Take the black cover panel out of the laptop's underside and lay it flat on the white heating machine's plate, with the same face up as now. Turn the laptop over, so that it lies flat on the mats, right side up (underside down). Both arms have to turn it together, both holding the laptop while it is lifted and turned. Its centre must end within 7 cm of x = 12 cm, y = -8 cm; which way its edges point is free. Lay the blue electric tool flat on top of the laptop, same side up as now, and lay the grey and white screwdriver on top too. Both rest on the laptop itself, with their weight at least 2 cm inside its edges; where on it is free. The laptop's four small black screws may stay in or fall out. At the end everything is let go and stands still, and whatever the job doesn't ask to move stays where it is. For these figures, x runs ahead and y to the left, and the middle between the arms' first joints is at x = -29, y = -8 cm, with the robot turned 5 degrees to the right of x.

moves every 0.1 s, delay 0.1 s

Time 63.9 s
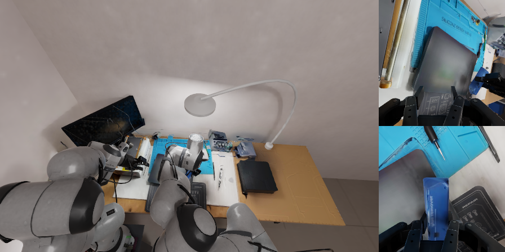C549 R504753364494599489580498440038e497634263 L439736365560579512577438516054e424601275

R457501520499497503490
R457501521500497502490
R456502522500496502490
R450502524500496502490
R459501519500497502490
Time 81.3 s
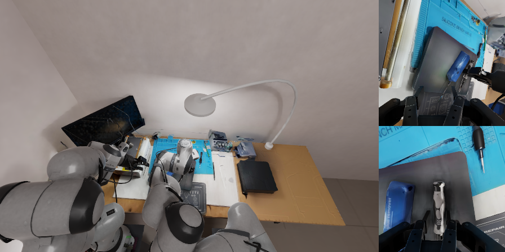C549 R497764371500600501593500463031e492641264 L439736366560579512577439516054e424601275

R501499497
R501499497
R501499497
R501499497
R501499497
R501496497499500500505
R501492497499500500505
R501485497
R501477497
R502467496
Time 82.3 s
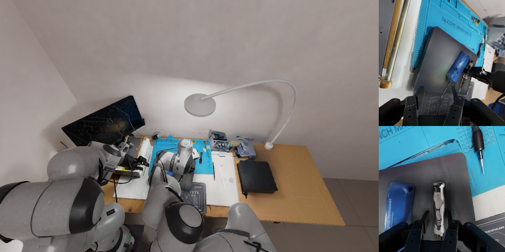C549 R497762372500600502593501463036e492641264 L439736366560579512577439516054e424601275

R502461493
R509456490
R516453488497501500500
R529451486496501501500
R539450485495502501500
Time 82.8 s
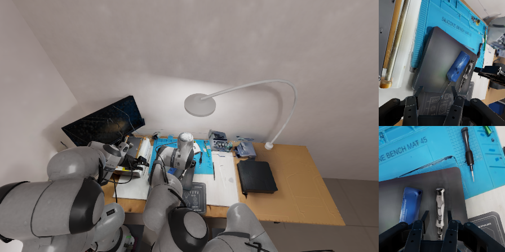C549 R501747375502600504593500464036e495638260 L439736366560579512577439516054e424601275

R545452484495502502500
R547455484495501503500
R543462483494500503500
R538469483494499503500
R525482482494498502500
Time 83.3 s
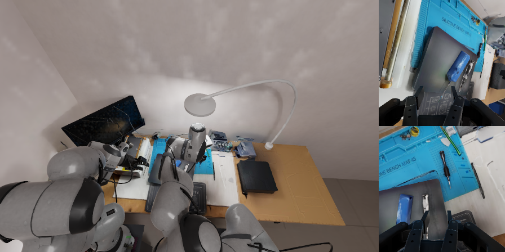C549 R516730376502600505592500461036e499632257 L439736366560579512577439516054e424601275

R514492482495498502500
R506500481495498501500
R504502481495499501500
R504502482495499500500
R505502483495499500500
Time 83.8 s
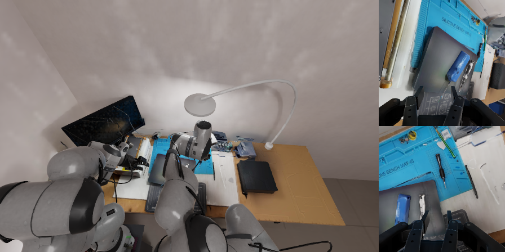C549 R518728375501600504593501462036e501630257 L439736366560579512577439516054e424601275

R506502484495499500500
R506502484495499501500
R506502484495500501500
R506502484495500501500
R505502485495500501500
R505501485495499501500
R505501485495499501500
R505501485495499501500
R505501485495499501500
R505501485495499501500
R504501487496500501500
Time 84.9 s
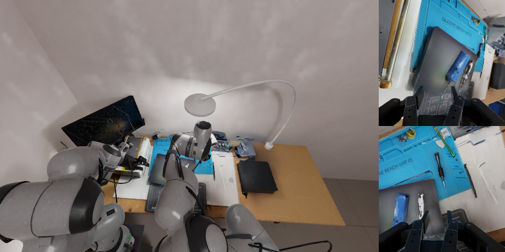C549 R519728374502600502593499462036e501629257 L439736366560579512577439516054e424601275

R502501490
R500501494
R500500496
R500500498
hold
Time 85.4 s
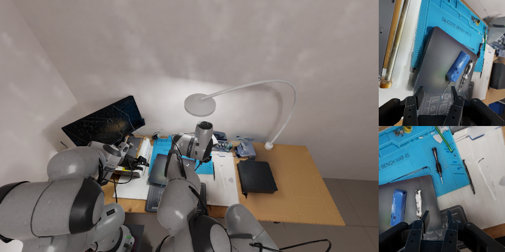C549 R520728372500600500593500463036e502628257 L439736366560579512577439516054e424601275

hold
hold
hold
hold
hold
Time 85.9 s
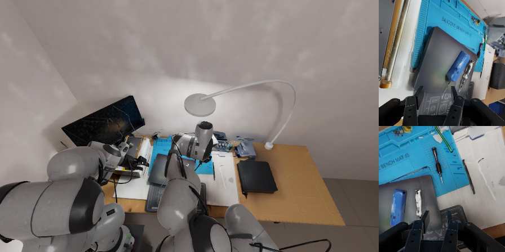C549 R520728372500600500593500463036e503628257 L439736366560579512577439516054e424601275

hold
hold
hold
hold
hold
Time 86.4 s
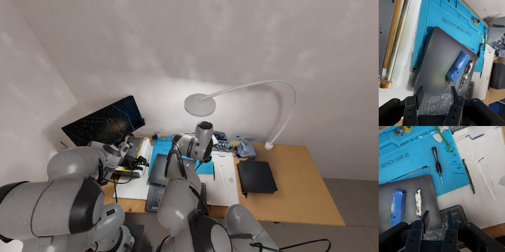C549 R520728371500600500593500463036e503628257 L439736366560579512577439516054e424601275

hold
hold
hold
hold
hold
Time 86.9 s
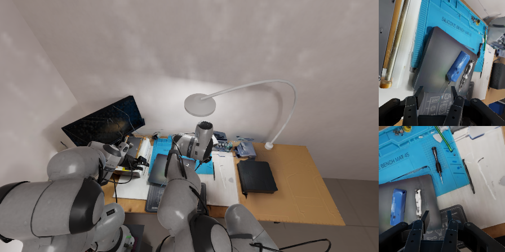C549 R520728371500600500593500463036e503628257 L439736366560579512577439516054e424601275

done
